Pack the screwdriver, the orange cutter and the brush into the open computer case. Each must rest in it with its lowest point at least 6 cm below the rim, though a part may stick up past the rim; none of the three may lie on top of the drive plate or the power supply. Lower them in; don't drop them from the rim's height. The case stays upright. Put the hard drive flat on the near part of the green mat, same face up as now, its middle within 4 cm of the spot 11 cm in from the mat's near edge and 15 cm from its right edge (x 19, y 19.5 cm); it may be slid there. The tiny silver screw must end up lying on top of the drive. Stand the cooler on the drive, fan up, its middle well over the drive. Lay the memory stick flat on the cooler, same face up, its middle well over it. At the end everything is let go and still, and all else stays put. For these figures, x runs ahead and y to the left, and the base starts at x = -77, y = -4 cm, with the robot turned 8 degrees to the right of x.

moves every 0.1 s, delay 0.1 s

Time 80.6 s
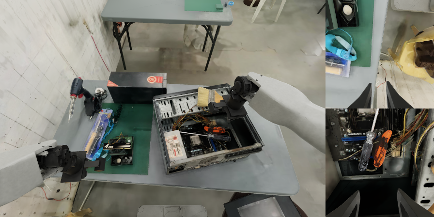C558 R573660341500600500487500599048e642604258 L422669281499600500506500400018e355563213 E500558

R508482535500511501500e496482524
R505487522499507501500
R506484526501507500500
R506487523501507500500
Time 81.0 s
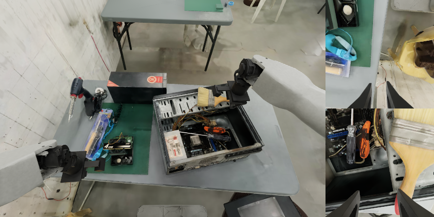C558 R576654352500600500499500600048e640600265 L422669281499600500506500400018e355563213 E500558

R504488523501507501500
R504489519500506501500e498485514
R504491516500505500500e500484513
R504489513501504500500
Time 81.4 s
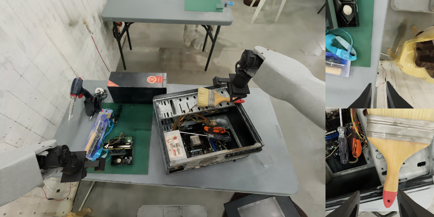C558 R577652358500600499507501600048e639598269 L422669281499600500506500400019e355563213 E500558

R504488513502504500500
R503493509500503500500
R503495509e501489507
R502495508500502500500e501488507
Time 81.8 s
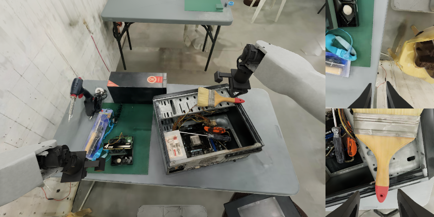C558 R579650362500600500511500599048e638595272 L422669281499600500506500400019e355563213 E500558

R502491509501503501500
R504490510501504500500
R502494506
R501496503
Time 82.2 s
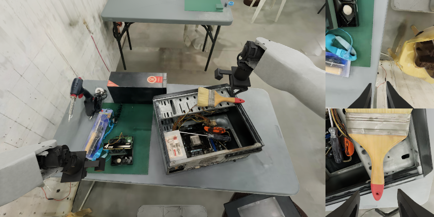C558 R580648365500600500514500599048e638593274 L422669281499600500506500400019e355563213 E500558

R499498500
hold
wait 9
R497511499500501501500
R494523497500503501500
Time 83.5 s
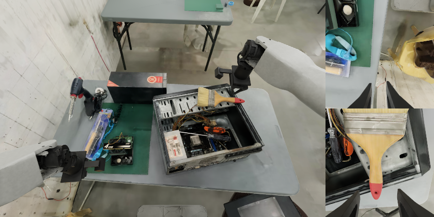C558 R580648366500600500515500599048e638593274 L422669281499600500506500400019e355563213 E500558

R493531496
R493533493
R496528495
R497516497
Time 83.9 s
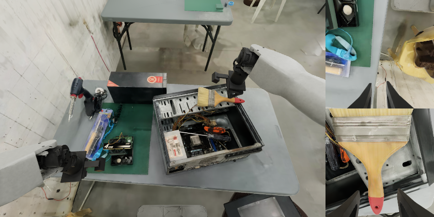C558 R579657366500600501518499598048e636596273 L422669281499600500506500400019e355563213 E500558

R498512499
R498511499
R498511500
R498509499
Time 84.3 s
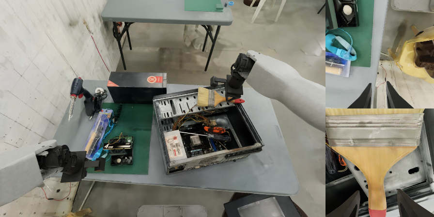C558 R578662366500600501518499598048e634599273 L422669281499600500506500400019e355563213 E500558

R498508498
R498507498
R498507500
R498508500
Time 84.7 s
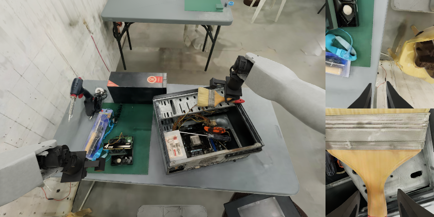C558 R578665365500600500518500598048e634600272 L422669281499600500506500400019e355563213 E500558

R498506499
R498504498
R498501499
hold
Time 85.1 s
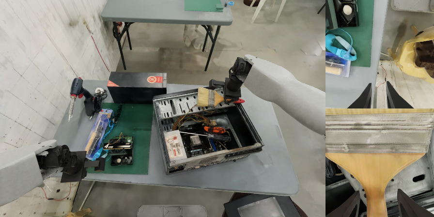C558 R578667365500600500518500598048e633601272 L422669281499600500506500400019e355563213 E500558

hold
hold
hold
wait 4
R500499500500500500461
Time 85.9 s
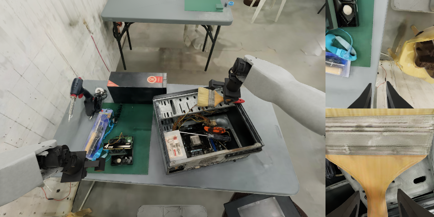C558 R578667365499600500518500598048e633601272 L422669281499600500506500400019e355563213 E500558

R500499500500500500461
R500499500500500500474
R500499500500500500487
R500499500500500500487
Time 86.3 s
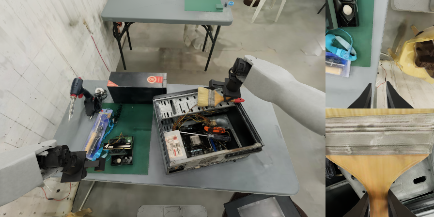C558 R578667365499600500518500598022e633600272 L422669281499600500506500400019e355563213 E500558

R500499500500500500487
R500485500
R500472500
R498459493500498499490
R497450490502496498490
R496463481503493497490
R492483473502491497490
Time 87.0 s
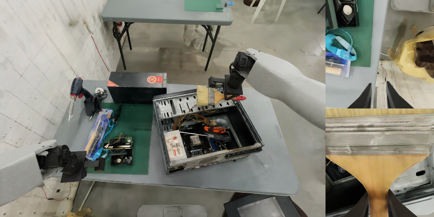C558 R574655361500600500513500599022e636597272 L422669281499600500506500400019e355563213 E500558

R489497465500490497490
R488503460498490497490
R488500462500490497490e513490492
R489497465501491496490e512487494
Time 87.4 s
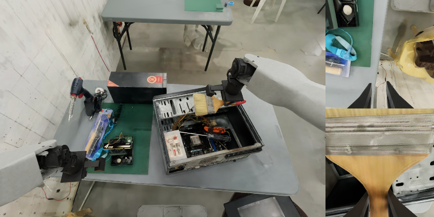C558 R569653348503600500499500600022e641594269 L422669281499600500506500400019e355563213 E500558

R490497467501490496490
R488494471502490497490
R488497470501489497490
R492513474500492498490
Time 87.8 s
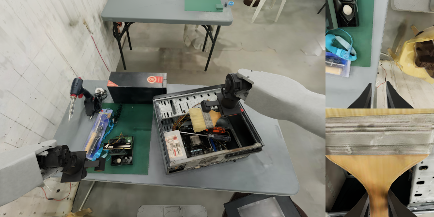C558 R564654334508600502486499599022e644592266 L422669281499600500506500400019e355563213 E500558

R494524481500496498490
R497523489
R499529492
R500534497
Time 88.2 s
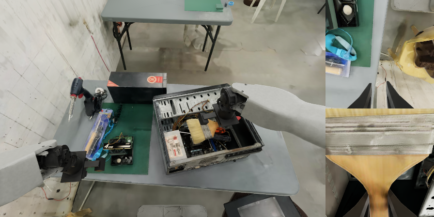C558 R562662328510599503480500598022e644594264 L422669281499600500506500400019e355563213 E500558

R500531500
R500530498
R499529499
R499527499
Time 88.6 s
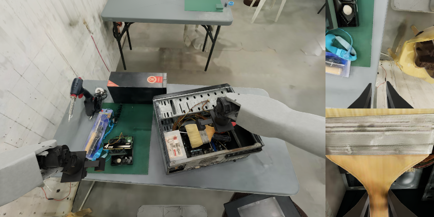C558 R562674328510599503481499598022e642599263 L422669281499600500506500400019e355563213 E500558

R500519498
R500514499
R500512500
R500511501e495511493
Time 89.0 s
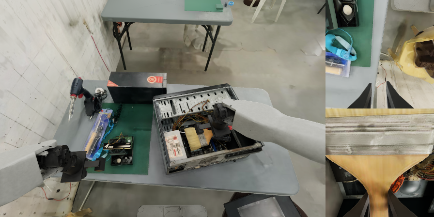C558 R562682327510599502481500598022e640603261 L422669281499600500506500400019e355563213 E500558

R500509500e495512492
R500509497
R500509495
R500506499
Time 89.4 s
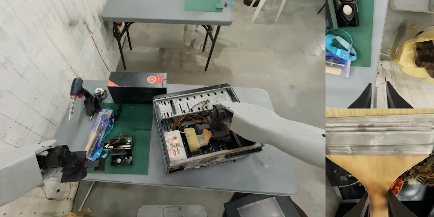C558 R562686328510599503481499598022e639607260 L422669281499600500506500400019e355563213 E500558

R500506501
R500505501
R500502500500499500515e498505495
R500499500500499500515e498504496
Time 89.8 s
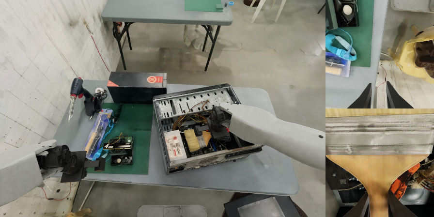C558 R562688328510599503480499598023e638608259 L422669281499600500506500400019e355563213 E500558

R500500499500499500513
R500501497
hold
hold
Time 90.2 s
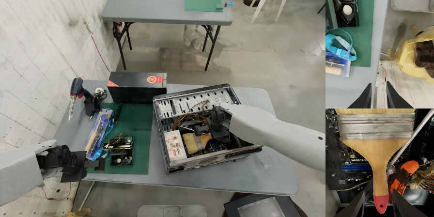C558 R562688328510599503480499598035e637609258 L422669281499600500506500400019e355563213 E500558

R501498501
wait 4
R500485500
R500472500
R499453501
R502440506
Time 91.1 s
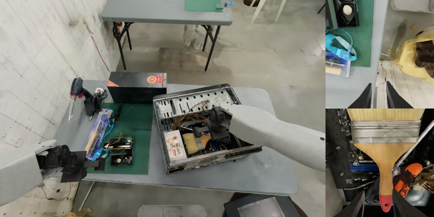C558 R561684325510600500478502598035e638608259 L422669281499600500506500400019e355563213 E500558

R503434508
R502435507
R501452504
R501465504
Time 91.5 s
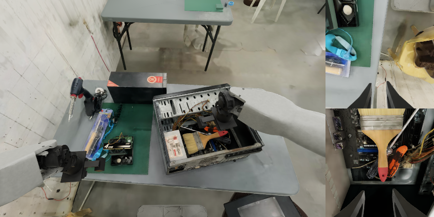C558 R561661326510600501478501598035e643599262 L422669281499600500506500400019e355563213 E500558

R501482502
R502493501
R500499499
hold
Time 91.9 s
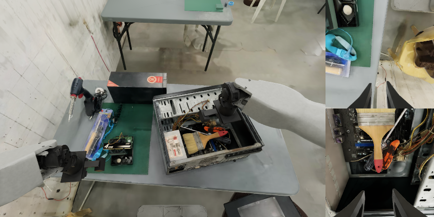C558 R561654328510599503478499598035e644596264 L422669281499600500506500400019e355563213 E500558

R500498499
hold
hold
hold
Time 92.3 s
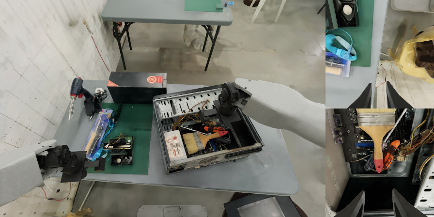C558 R561654328510599503479499598035e644596264 L422669281499600500506500400019e355563213 E500558

hold
hold
hold
hold
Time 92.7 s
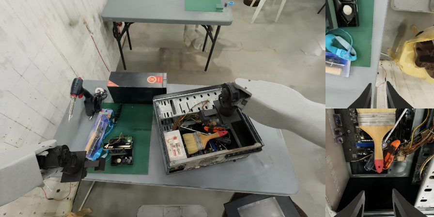C558 R561654328510599503479499598035e644596264 L422669281499600500506500400019e355563213 E500558

hold
hold
hold
hold
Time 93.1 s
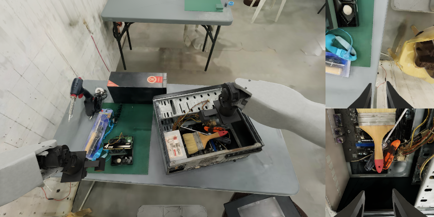C558 R561654328510599503479499598035e644596264 L422669281499600500506500400019e355563213 E500558

done
